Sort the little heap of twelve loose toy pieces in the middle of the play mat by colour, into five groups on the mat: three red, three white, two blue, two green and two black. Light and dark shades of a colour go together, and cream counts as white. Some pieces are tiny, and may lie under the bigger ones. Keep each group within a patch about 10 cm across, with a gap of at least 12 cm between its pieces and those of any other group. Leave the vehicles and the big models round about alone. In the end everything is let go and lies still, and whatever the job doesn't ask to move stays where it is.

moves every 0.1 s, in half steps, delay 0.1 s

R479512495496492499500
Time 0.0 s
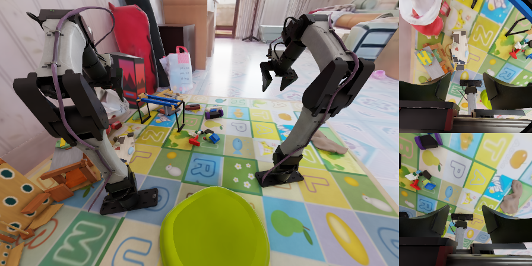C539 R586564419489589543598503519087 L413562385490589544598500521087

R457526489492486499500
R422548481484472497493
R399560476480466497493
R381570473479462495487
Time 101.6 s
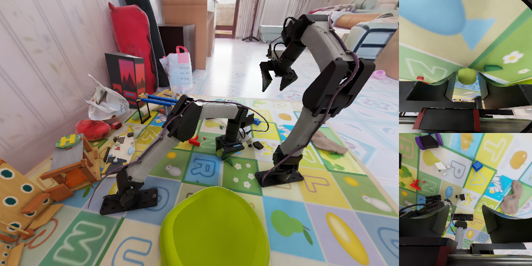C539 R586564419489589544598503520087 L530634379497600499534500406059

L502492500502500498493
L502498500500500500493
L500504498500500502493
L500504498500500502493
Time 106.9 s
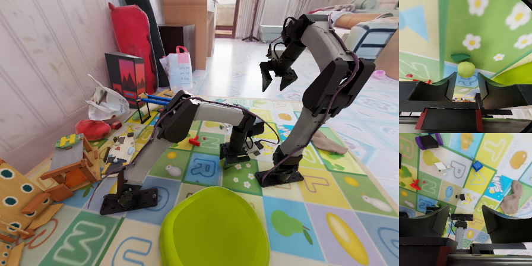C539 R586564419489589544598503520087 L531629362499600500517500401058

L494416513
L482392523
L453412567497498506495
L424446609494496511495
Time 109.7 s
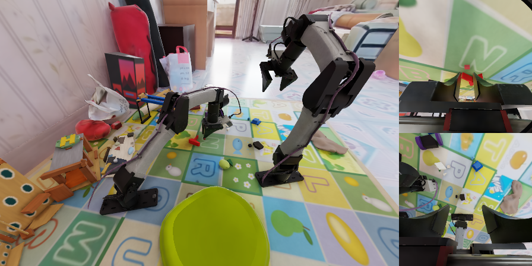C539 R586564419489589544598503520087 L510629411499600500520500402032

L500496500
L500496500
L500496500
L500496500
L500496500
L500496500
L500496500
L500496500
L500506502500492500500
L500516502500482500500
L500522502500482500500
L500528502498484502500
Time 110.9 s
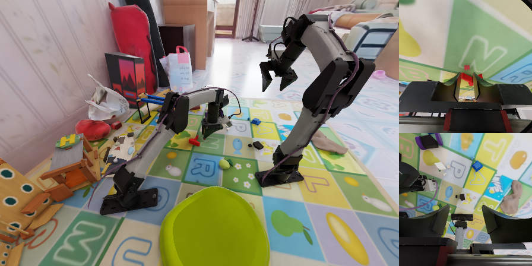C539 R586564419489589544598503520087 L510629411499600500523500403032

L500530500498490502500
L502530500498492502500
L502522500500494500500
L500516500
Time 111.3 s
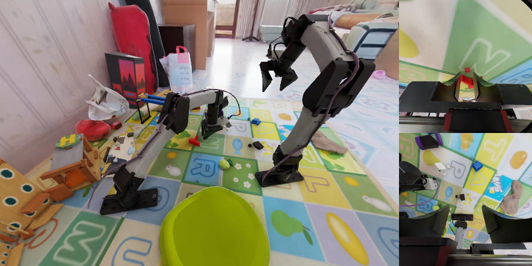C539 R586564419489589544598503520087 L510632411499600499526500403032

L500514498
L502506500
L502506500
L502506500
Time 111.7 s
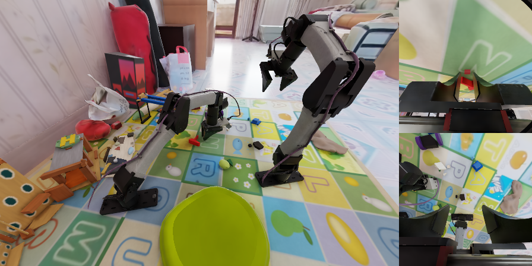C539 R586564419489589544598503520087 L510633411499600499526500403032

L500506498
L500504498
L498504498
hold
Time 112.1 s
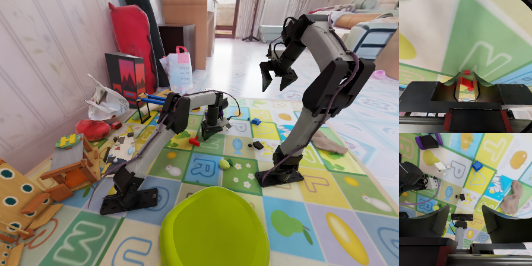C539 R586564419489589544598503520087 L510634411499600499528500404032

L500502500500500500495
L500502500500500500495
L500502500500500500493
L500500500500500500493
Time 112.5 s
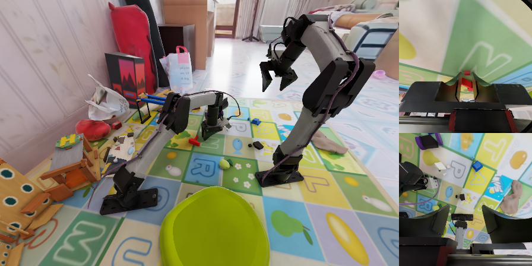C539 R586564419489589544598503520087 L510634411499600499528500404027

L500500500500500500493
L500500500500500500493
L500500500500500500493
L500500500500500500493
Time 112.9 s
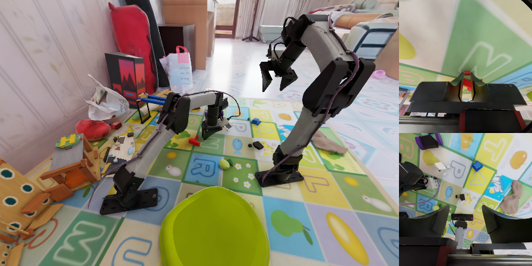C539 R586564419489589544598503520087 L510634411499600499528500404017

L500500500500500500494
L498500500500500500494
L500500500500500500495
L500482500502500498495
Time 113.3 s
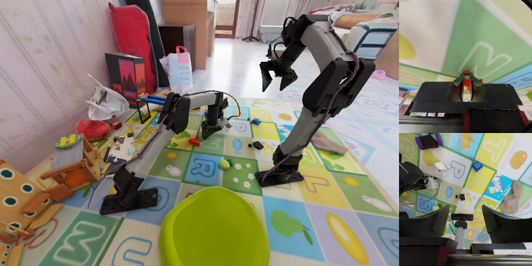C539 R586564419489589544598503520087 L510634411499600499528500404014

L500464500505500497506
L497434495507500495500
L493404491509500493500
L480412471503500496500
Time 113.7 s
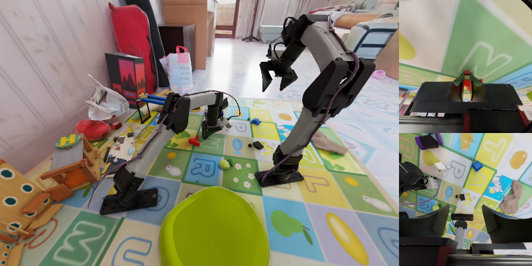C539 R586564419489589544598503520087 L510633411499600500528500404014

L465426450498500502500
L467464452
L482498471
L503512494507502495500
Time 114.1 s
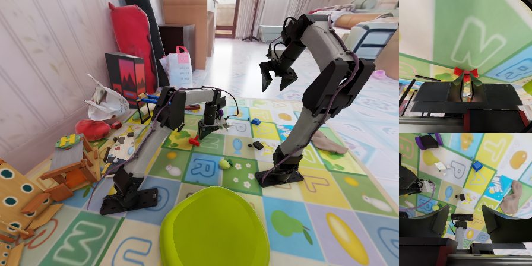C539 R586564419489589544598503520087 L504630404495600495529497404014

L515512508509502491500
L520494513512502488500
L520494513512502490500
L518494513512502490500
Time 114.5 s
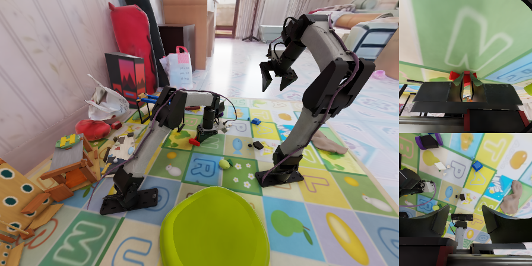C539 R586564419489589544598503520087 L503634403494600494529496404014

L518494513509502491500
L518492513509502491500
L518492513509502493500
L518492513509502493500
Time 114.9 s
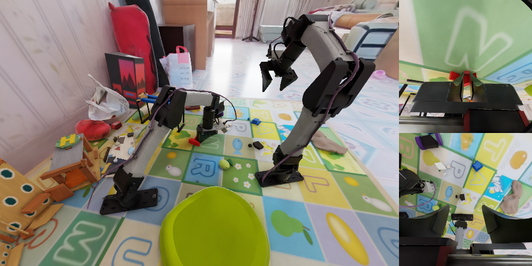C539 R586564419489589544598503520087 L503634403495600495529496404014

L518492513509502493500
L518492513509502491500
L518494513509502491500
L514494512507502493516
L511494510505502497516
L502492500500502498511
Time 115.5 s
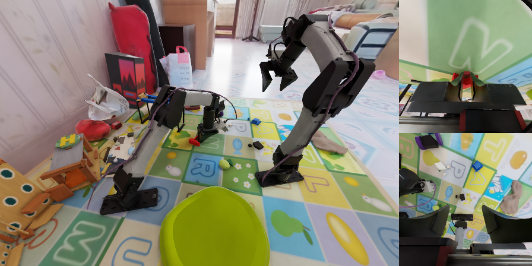C539 R586564419489589544598503520087 L505634405499600500529500404023

L493490491
L493490491
L493490491
L493490491
L493490491
L493492491
L495492493
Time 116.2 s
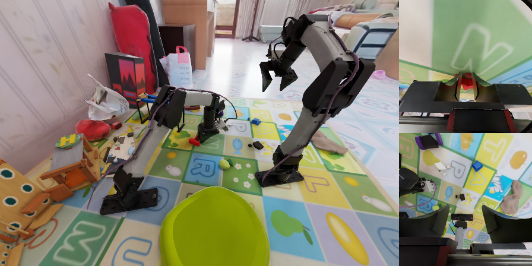C539 R586564419489589544598503520087 L505634406499600500529500404029

L499492496
L500492498
L504494501
L504494503
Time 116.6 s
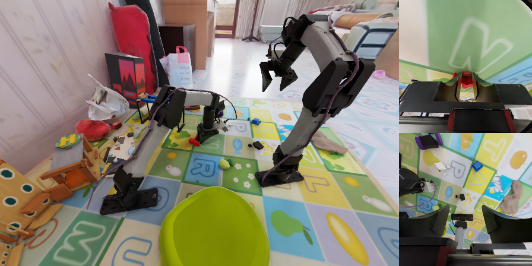C539 R586564419489589544598503520087 L504634405498600499529499404029

L504496503
L504496501
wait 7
L502480502
L502462502
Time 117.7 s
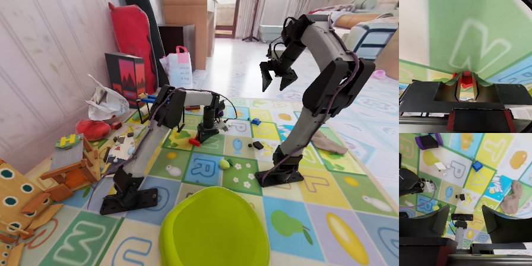C539 R586564419489589544598503520087 L505633405499600499529499404029

L500436500
L495422495
L491420491497498504535
L488426486495498505535
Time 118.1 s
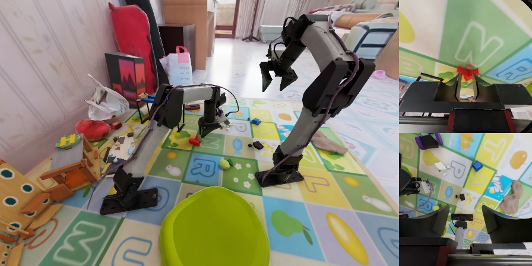C539 R586564419489589544598503520087 L507623407501600502529501404036

L484442483495498505540
L483460481497500506524
L483482481495500505516
L488486486497500504500
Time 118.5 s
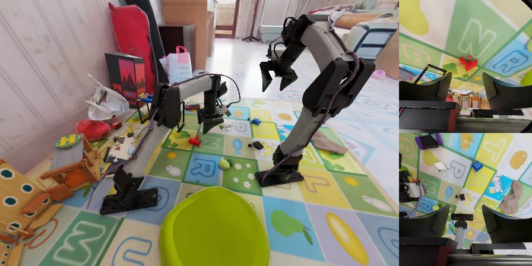C539 R586564419489589544598503520087 L506612407503600504529503404085

L491494491
L493500493
L495506495
L495508495
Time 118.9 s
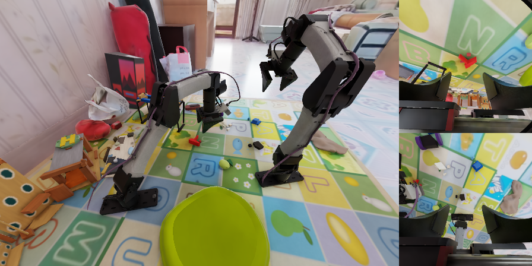C539 R586564419489589544598503520087 L506610406503600504529503404086

L497508495
L497508495
L497508495
L496508497
L496508497
L496508497
L496508497
L496508497
L498506498
hold
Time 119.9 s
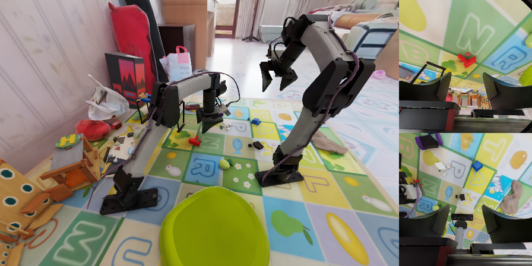C539 R586564419489589544598503520087 L505610405502600503529502404086

hold
hold
hold
hold
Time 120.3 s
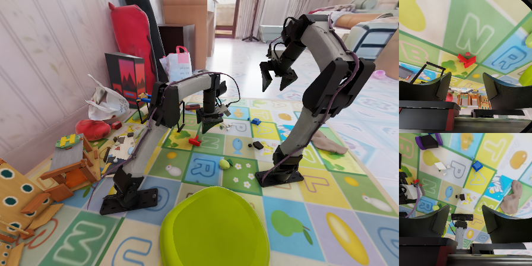C539 R586564419489589544598503520087 L505611405502600503528502404086

hold
hold
hold
hold
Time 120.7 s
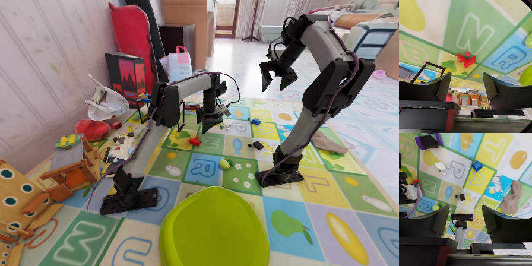C539 R586564419489589544598503520087 L505611405502600503528502404086

hold
hold
hold
hold
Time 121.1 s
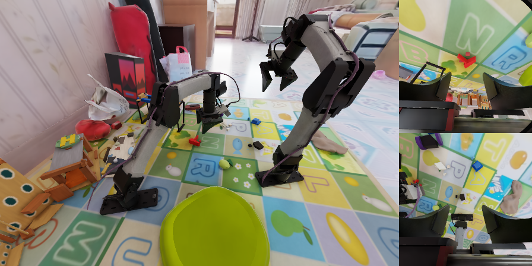C539 R586564419489589544598503520087 L505611405502600503528502404086

done
